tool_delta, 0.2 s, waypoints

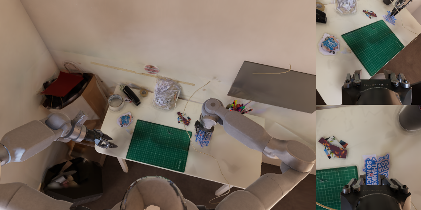R 230 1309 476, 0 100 0, 94 0 -35, 31. L -197 1229 405, 64 77 2, 52 -41 -75, 57. Camera 1362, 1 90 44, 100 -1 0

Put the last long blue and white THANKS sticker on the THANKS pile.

R506517510500500497486 L500500500500500500502
